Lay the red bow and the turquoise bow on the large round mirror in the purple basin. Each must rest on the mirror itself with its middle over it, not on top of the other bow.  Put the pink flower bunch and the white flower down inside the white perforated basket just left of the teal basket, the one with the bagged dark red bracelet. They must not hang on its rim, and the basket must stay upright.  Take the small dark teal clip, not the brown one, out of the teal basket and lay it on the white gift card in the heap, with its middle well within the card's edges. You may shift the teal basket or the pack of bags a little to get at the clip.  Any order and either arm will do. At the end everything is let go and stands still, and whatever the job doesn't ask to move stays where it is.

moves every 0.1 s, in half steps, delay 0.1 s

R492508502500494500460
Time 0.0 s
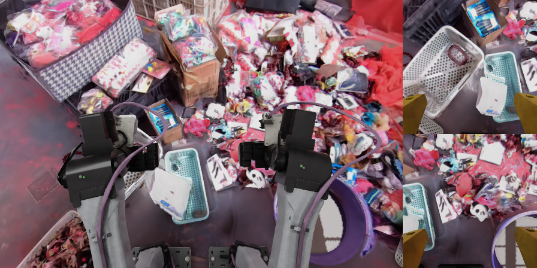C566 R544648302499590544600499503095 L456646301497588547600501504094

R483516503502488499460
R471530505504476500468
R457536509509466500488
R443536514514456501494
R435536519518450503500
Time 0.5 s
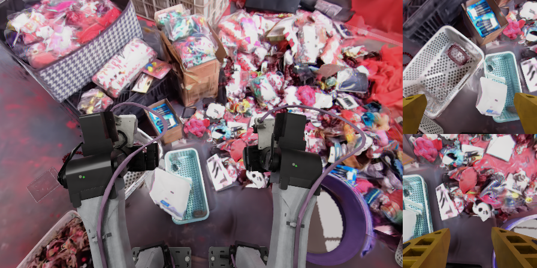C566 R540656302496591540599499512045 L456646301497588547600501504094

R432540523519446505500
R429542525519446505500
R427540526520444507500
R426538524521444509500
R426538524521442509500
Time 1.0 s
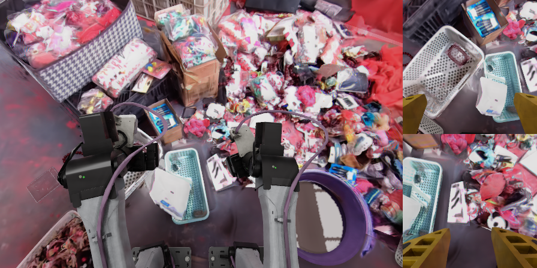C566 R529668303481590539591501542045 L456646301497588547600501504094

R425538522521442509500
R423538523521442509500
R423544523518442511500
R425548522516442512500
R424550520514442513500
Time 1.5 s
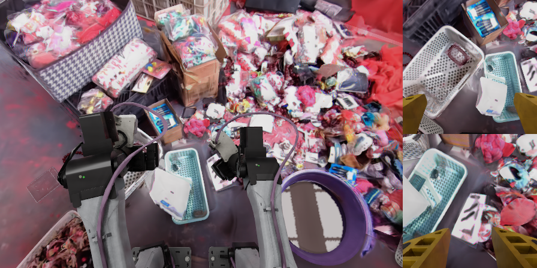C566 R517679305465587535572501569045 L456646301497588547600501504094

R423550519514442513500
R420548518513442515500
R421550515512442516500
R422550512512442516500
R423550510511442515500
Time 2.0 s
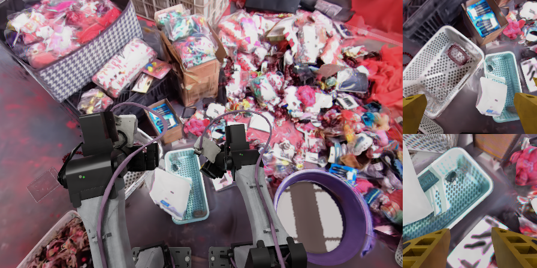C566 R505692308451584523545502589045 L456646301497588547600501504094

R427548505509444516500
R444530502508458514500
R451522503508464514500
R454514503508466514500
R454516503505468513500
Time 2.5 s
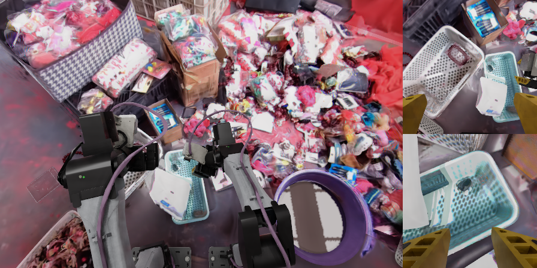C566 R495702309443582511520501598045 L456646301497588547600501504094

R458512503503472514500
R464506502505476513500
R468502500504480511500
R469500499501482511500
R469500499501486511500
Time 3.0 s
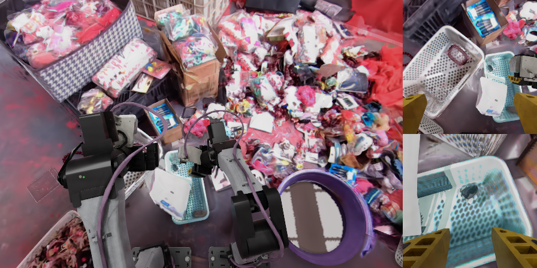C566 R491707310440580504507500600045 L456646301497588547600501504094

R472502500500490509500
R473504497499494510500
R476502495498496508500
R481500495498496508500
R484500493495496507500
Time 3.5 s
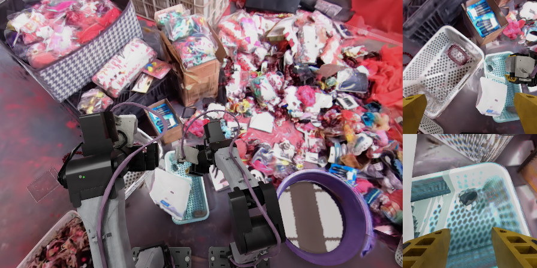C566 R488708311439579504503497600045 L456646301497588547600501504094

R487500489493498508500
R487500489492498507500
R487498489493498508500
R490500490494498506500
R493500492495498503500
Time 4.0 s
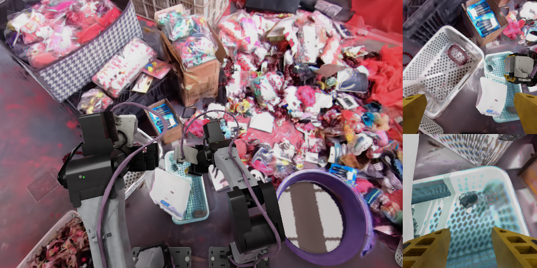C566 R487708311437578503502498600045 L456646301497588547600501504094

R496500493
R498500497
hold
hold
hold
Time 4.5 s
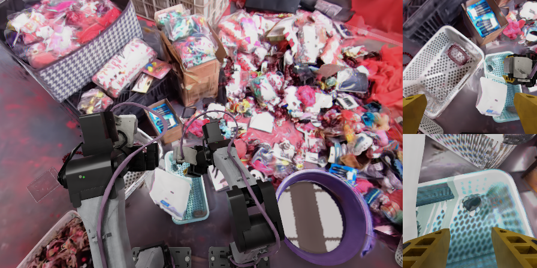C566 R487708310436577501501500600045 L456646301497588547600501504094

hold
hold
hold
hold
hold
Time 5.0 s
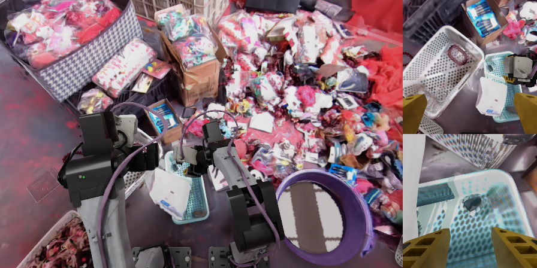C566 R487708310436577501501500600045 L456646301497588547600501504094

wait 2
R495508503500496500500
R488514507499490498500
R474528508499488498500
R468534504499488498500
R470534501502490499500
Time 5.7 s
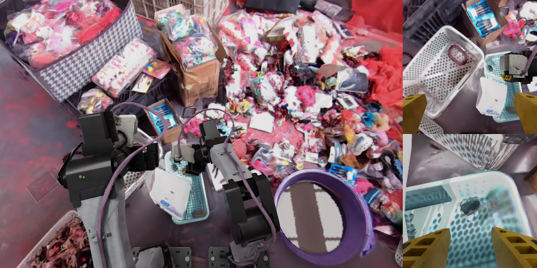C566 R484711311437578497498503600045 L456646301497588547600501504094

R475530505504494500500
R481522511507498500500
R484518512507500500500
R487518510
R490520506
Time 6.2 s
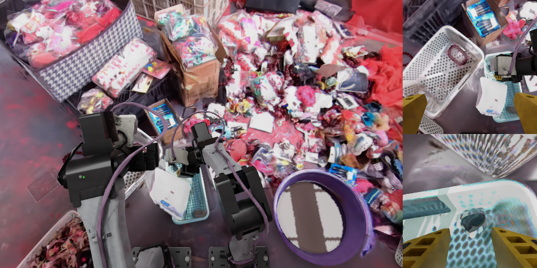C566 R479716310437578494494503600045 L456646301497588547600501504094

R492522502
R492522502
R495522499
R499520498
R503516498
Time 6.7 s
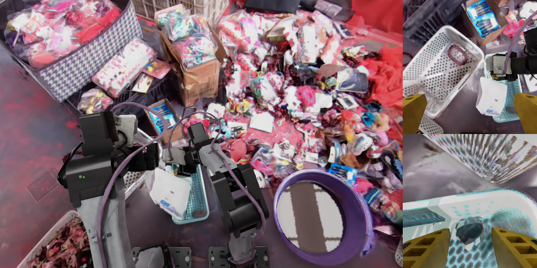C566 R476718311437577495494502600045 L456646301497588547600501504094

R506514499
R508514498
R506514499
R508514498
R506510499
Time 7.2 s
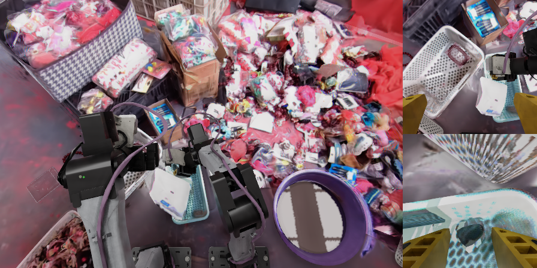C566 R476718311437577495494502600045 L456646301497588547600501504094

R504506500
R503504501
hold
hold
hold
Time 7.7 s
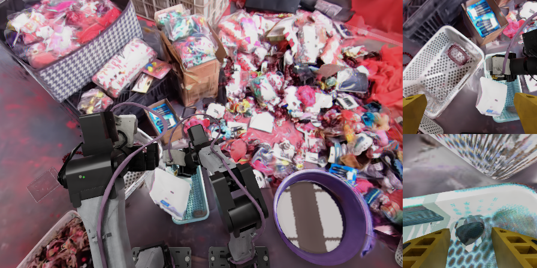C566 R477719311438578496494501600045 L456646301497588547600501504094

hold
R502500499498500501495
R502500499498500501495
R502500499498500501492
R501500497498500501492
R501500497498500501492
R500500496498500501492
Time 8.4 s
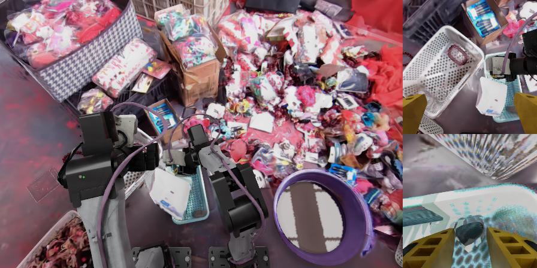C566 R476720311437578496494501600033 L456646301497588547600501504094

R500500496498500501492
R500500496498500501492
R500500496498500501495
R500500496498500501495
R505482497498500501506
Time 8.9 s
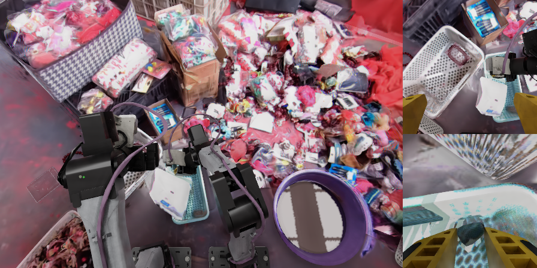C566 R476720311437578496495501600029 L456646301497588547600501504094

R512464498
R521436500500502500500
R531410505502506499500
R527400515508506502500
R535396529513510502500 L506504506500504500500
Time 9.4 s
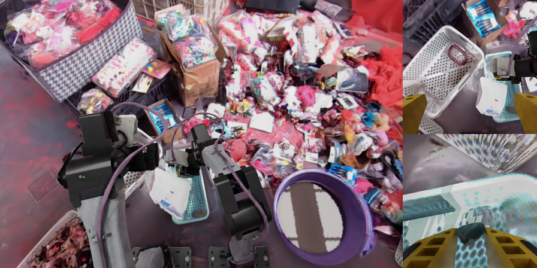C566 R480715309438578493498507600029 L456646301497588547600501504094

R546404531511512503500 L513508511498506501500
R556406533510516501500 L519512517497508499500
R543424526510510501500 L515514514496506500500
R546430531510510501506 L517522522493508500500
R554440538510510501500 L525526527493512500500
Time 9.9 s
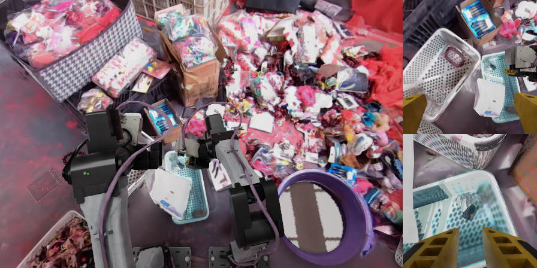C566 R489703314438578501508506599024 L459647303499588547600501500094

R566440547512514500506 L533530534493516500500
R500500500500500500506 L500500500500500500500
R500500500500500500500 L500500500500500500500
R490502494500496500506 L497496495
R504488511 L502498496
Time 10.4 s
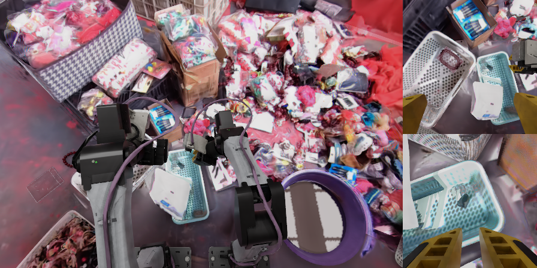C566 R495701315438579502513508599018 L462649306502589545600500495094

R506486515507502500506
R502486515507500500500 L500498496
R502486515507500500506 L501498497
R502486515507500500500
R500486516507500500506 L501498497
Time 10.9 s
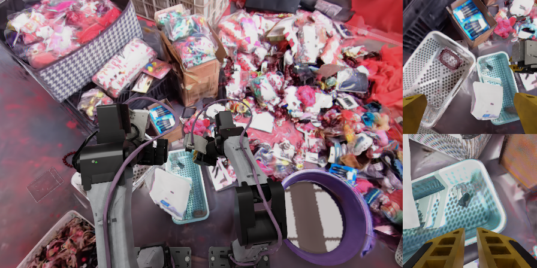C566 R495701315438579502514509599012 L462649306502589545600500495094

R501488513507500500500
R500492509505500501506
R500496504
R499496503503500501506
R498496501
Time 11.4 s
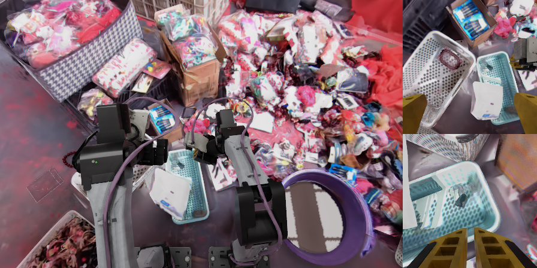C566 R496700317438579503514507599006 L462649306502589545600500495094

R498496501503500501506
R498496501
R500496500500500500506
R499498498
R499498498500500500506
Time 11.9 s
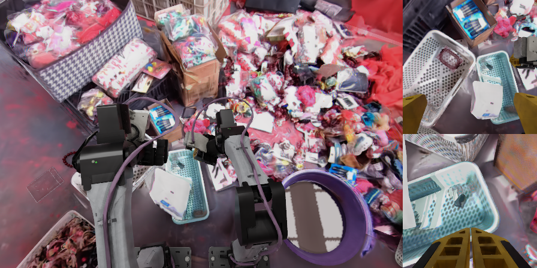C566 R496700317438579504514506599001 L462649306502590544600500495094

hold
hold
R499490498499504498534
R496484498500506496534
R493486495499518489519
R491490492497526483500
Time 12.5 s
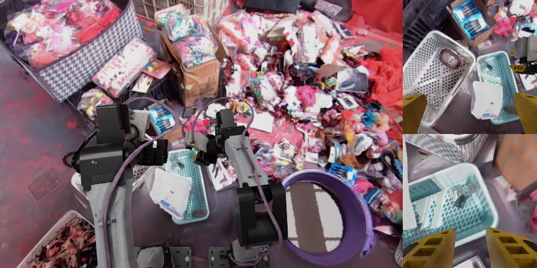C566 R496699317438579505516506598033 L462649306502589545600500495094

R486502487494536478500
R488516486491544473500
R492524491489550469500
R494524494489552469500
R498522497489556469500
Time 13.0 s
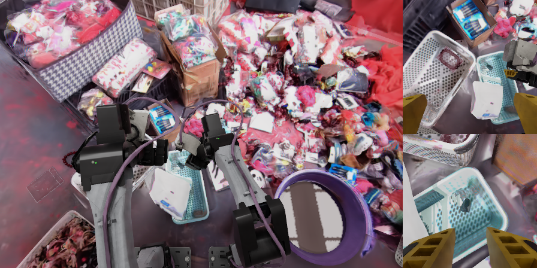C566 R490698313452587513536507593033 L462649306502589545600500495094

R498520497489556469500
R498518497489556469500
R498516497488556470500
R501514497489554472500
R500514500488550475500
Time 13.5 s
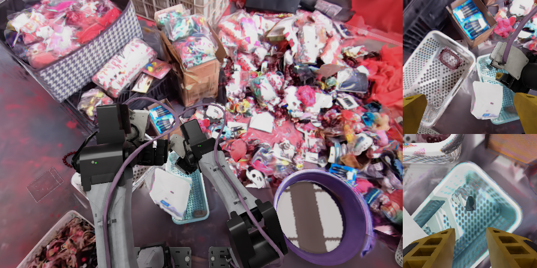C566 R486699311468593517559506581033 L462649306502589545600500495094

R507520500490538478500
R510524501488532479500
R512524500489530481500
R505526501491522484500
R504530502496514489500
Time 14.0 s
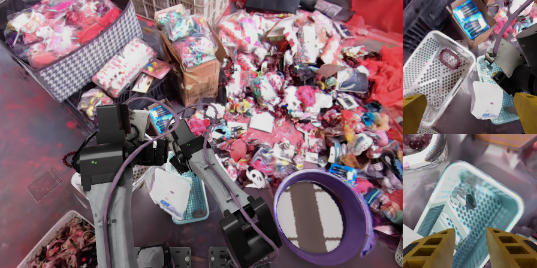C566 R485700310480597516574504567033 L462649306502589545600500495094

R504532502497510490500
R505526504500506491500
R505526504500504491500
R505524504500504491500
R505524504500504491500
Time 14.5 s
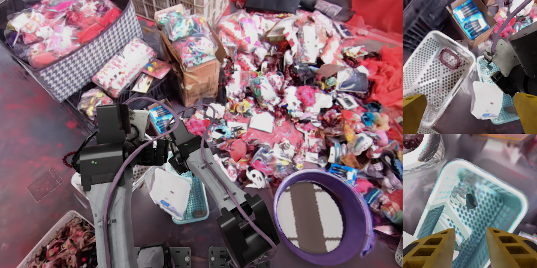C566 R485701310481597515576505564033 L462649306502589545600500495094

R505522504500502493500
R505522504500502493500
R505520504500502493500
R504514502
R503508501
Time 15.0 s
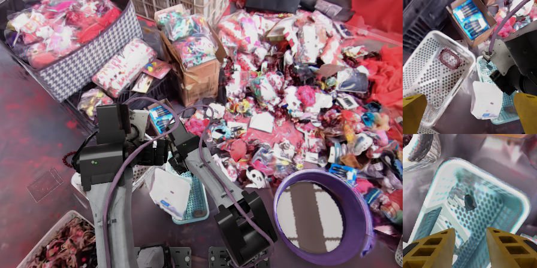C566 R485703311484598515577503564033 L462649306502589545600500495094

hold
hold
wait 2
R497514499497500502500
R494528501492500502500
R490546503492500502500
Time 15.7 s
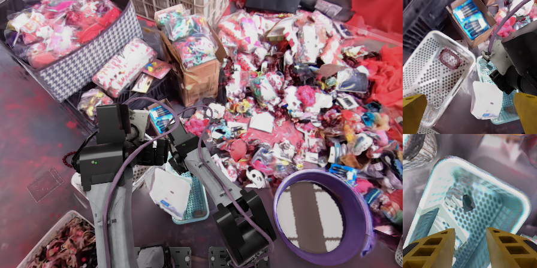C566 R485705311485598515577502563033 L462649306502589545600500495094

R490552506495500503500
R490546506
R488528507
R487520510501500506500
R486518508
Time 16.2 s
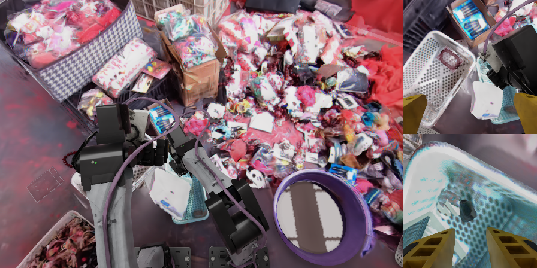C566 R485714311486598513578503563033 L462649306502589545600500495094

R487520505
R489522501
R489518501
R489518501
R489518501
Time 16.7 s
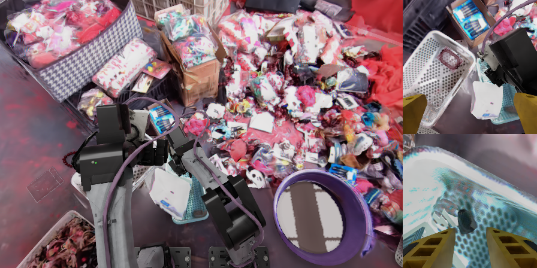C566 R484718312486598513578503563033 L462649306502589545600500495094

R491516500
R492510498
R492504498
R494502497
R494502497
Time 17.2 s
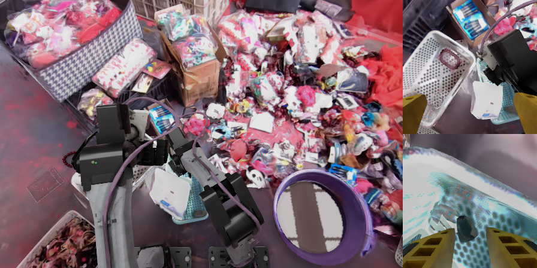C566 R484720313486598514578503563033 L462649306502589545600500495094

R495502496
R495502496
R496502498
hold
hold
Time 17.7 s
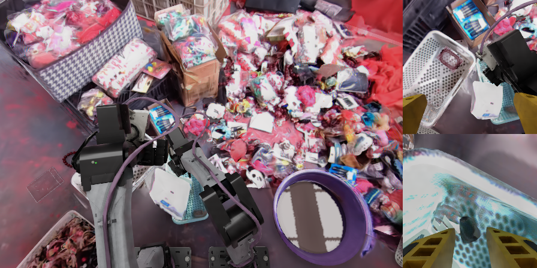C566 R483720312484598513577504563033 L462649306502589545600500495094

hold
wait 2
R500498500500500500495
R500498500500500500495
R500498500500500500492
R501498502500500500492
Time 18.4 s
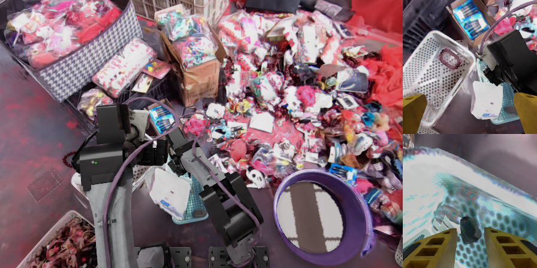C566 R483720312484598512577505563028 L462649306502589545600500495094

R501498502500500500492
R500498500500500500492
R500498500500500500492
R500498500500500500492
R500498500500500500495
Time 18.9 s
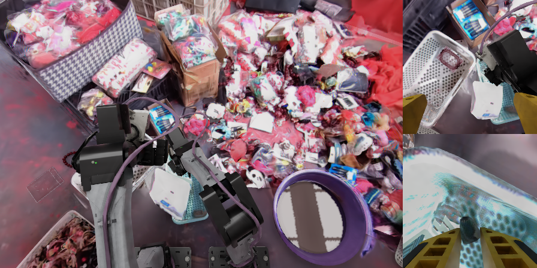C566 R483720312484598512577505563020 L462649306502589545600500495094

R500498500500500500495
R502480499500500500506
R502462499
R504426500500502500500
R506392503504506502500
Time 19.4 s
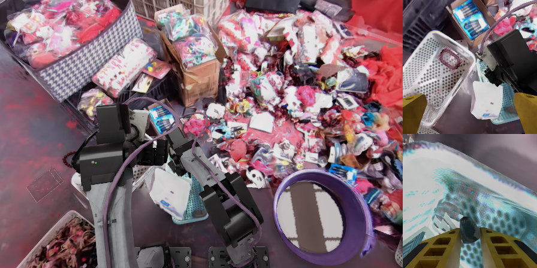C566 R483719312485598510577505563020 L462649306502589545600500495094

R534368515507514505500
R562360524507522505500
R586396529504524502500
R595430529500522500500
R589458523499518498500
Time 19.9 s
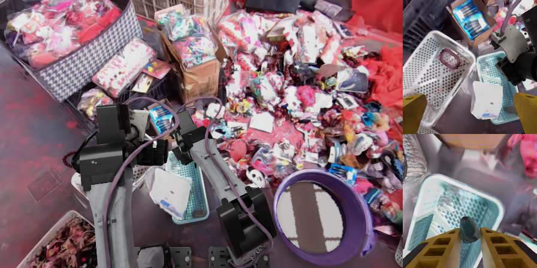C566 R491699318484597517584505555020 L462649306502589545600500495094

R560470512500508500500
R557470523505506501500
R564470530506506503500
R576468540508510502500
R561472534508508502500
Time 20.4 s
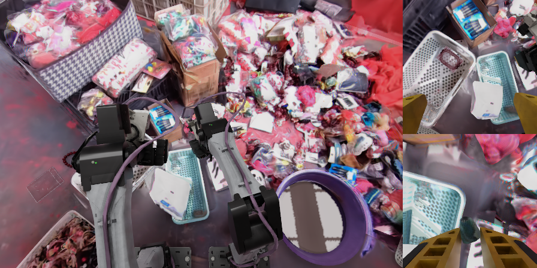C566 R505696322486598516589506545020 L462649306502589545600500495094

R558480533507506500500
R562488536505506501500
R571488544505508501500
R560492537503508501500
R559494535503506501500
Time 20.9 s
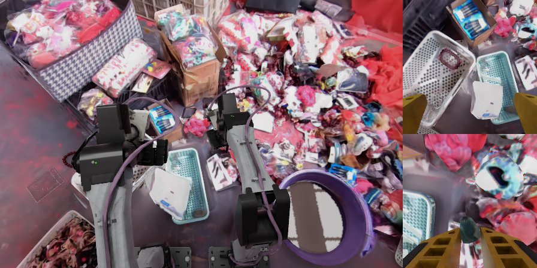C566 R518693330486597521593505536020 L462649306502589545600500495094

R560494537503506501500
R571494544503508501500
R559494535503508501500
R559496535503508501500
R559496535503508501500
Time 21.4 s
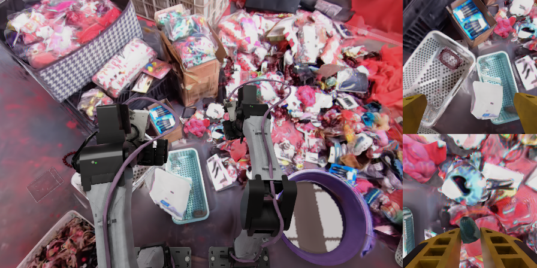C566 R531693337488597523596505528020 L462649306502589545600500495094

R571494547504510500500
R559496535503508501500
R561496534503508501500
R560498537503508501500
R571498547503510501500
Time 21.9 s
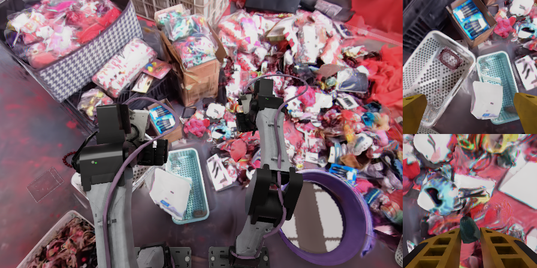C566 R543692346489596526598506520020 L462649306502589545600500495094

R558500536503508501500
R561502534500508500500
R559502535500508500500
R571502547503510501500
R556506530501508502500
